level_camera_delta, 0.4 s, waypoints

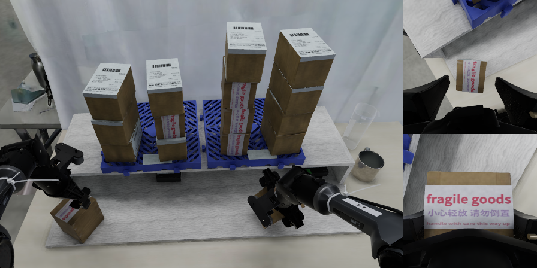R 212 707 437, 9 92 37, 44 30 -85, 90. L -345 659 427, 5 98 19, 90 4 -44, 98. Camera 828, 0 71 71, 100 0 0

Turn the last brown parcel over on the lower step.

R496493505500490490470 L491513494489503502501
